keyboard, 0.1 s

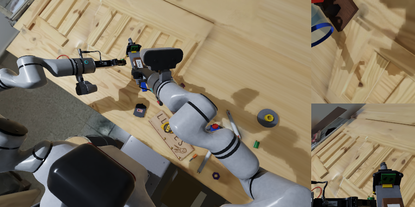R -105 517 233, -47 64 60, 88 40 26, 30. L -211 623 310, 61 70 38, -78 61 13, 18. Camera 763, -10 97 20, 99 10 0

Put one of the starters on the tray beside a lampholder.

R> x30 L> a2 r5 w3 k1 q2 l4 x18
